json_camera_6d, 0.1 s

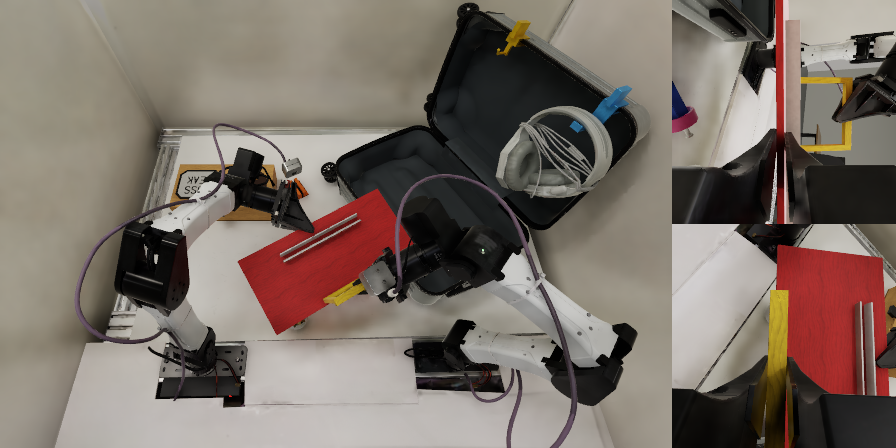R 46 122 708, -82 48 30, -48 -87 7, 14. L -60 6 842, 96 26 8, 16 -30 -94, 7. Camera 950, 2 -52 -86
{"right": {"position": [0.046, 0.122, 0.708], "rotation": [-0.296, 0.092, -0.951, -0.484, -0.873, 0.067], "gripper": 0.014}, "left": {"position": [-0.060, 0.006, 0.842], "rotation": [0.224, -0.918, 0.326, 0.159, -0.296, -0.942], "gripper": 0.007}}

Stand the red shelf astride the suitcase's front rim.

{"right": {"position": [0.049, 0.127, 0.705], "rotation": [-0.263, 0.137, -0.955, -0.475, -0.880, 0.005], "gripper": 0.000}, "left": {"position": [-0.060, 0.006, 0.842], "rotation": [0.224, -0.919, 0.323, 0.159, -0.293, -0.943], "gripper": 0.000}}
